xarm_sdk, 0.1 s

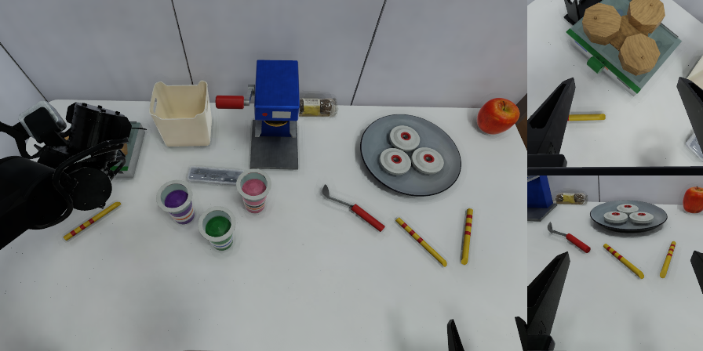R 120 -321 129, 100 6 4, 6 -100 2, 94. L 370 320 175, 65 47 -60, 65 -75 11, 83. Camera 56 0 656, 50 2 -86, 3 -100 0
right.set_servo_cartesian([120.2, -321.0, 129.2, 26.8, -87.2, 156.8])
right.set_gripper_position(850)
left.set_servo_cartesian([370.5, 320.1, 174.9, 169.2, -52.4, 49.8])
left.set_gripper_position(749)

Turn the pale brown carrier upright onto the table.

left.set_servo_cartesian([403.9, 318.5, 145.8, 174.9, -48.1, 52.9])
left.set_gripper_position(739)
